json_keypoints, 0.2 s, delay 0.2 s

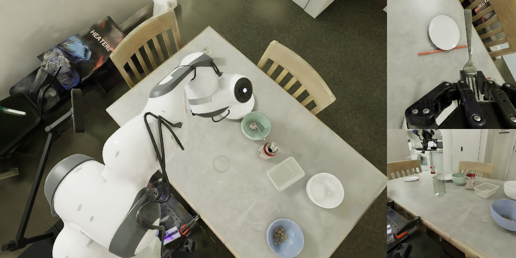R 567 257 253, 5 58 -81, 58 65 50, 23. Camera 259 -50 1107, 19 20 -96, 73 -69 -1
{"arm": {"points": [560.7, 187.5, 350.2, 554.4, 243.3, 242.0, 579.1, 270.9, 263.3]}}

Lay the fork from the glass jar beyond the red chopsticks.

{"arm": {"points": [586.3, 222.1, 303.7, 585.0, 288.6, 203.3, 600.7, 298.3, 211.5]}}
